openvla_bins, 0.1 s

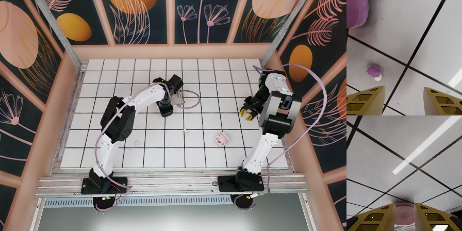R 359 6 992, -29 67 68, 66 66 -37, 19. L -45 -33 1043, -5 31 95, 40 88 -27, 36. Camera 953, 0 -48 -88

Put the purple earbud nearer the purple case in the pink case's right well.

128 128 128 128 128 128 22 125 126 131 127 126 130 96
